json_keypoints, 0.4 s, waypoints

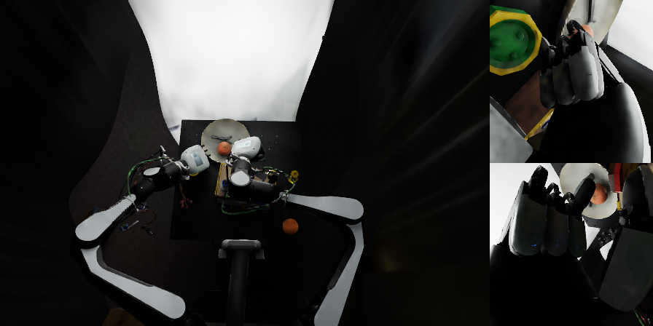R 447 -8 169, 2 19 -98, -99 12 1, 33, tips 40 100 69, 43 45 77, 23 76 1, 39 72 -12, 53 71 -25. L 490 209 30, -14 -10 -98, 61 -79 -1, 65, tips 31 -117 78, 35 -29 88, 15 -76 10, 30 -76 -4, 44 -76 -15. Camera 64 6 1184, 37 0 -93, 3 -100 1
{"right": {"points": [444.8, -31.0, 286.9, 472.8, -11.3, 168.9, 420.5, -4.8, 169.4], "thumb": [40.3, 100.1, 68.6], "index": [43.4, 45.3, 77.3], "middle": [23.1, 75.8, 0.5], "ring": [38.8, 72.2, -11.8], "little": [53.2, 71.1, -24.9]}, "left": {"points": [507.6, 221.5, 147.9, 516.0, 175.5, 29.5, 464.5, 242.9, 30.0], "thumb": [31.3, -117.3, 77.7], "index": [34.7, -29.5, 87.5], "middle": [14.8, -76.4, 9.9], "ring": [30.4, -76.2, -3.8], "little": [43.9, -76.4, -14.8]}}

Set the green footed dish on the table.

{"right": {"points": [444.7, -30.9, 286.9, 476.3, -11.6, 168.9, 416.7, -4.3, 169.4], "thumb": [40.3, 99.8, 68.5], "index": [43.4, 46.1, 77.1]}, "left": {"points": [508.9, 219.5, 145.7, 503.8, 191.3, 27.4, 479.1, 223.6, 27.8]}}
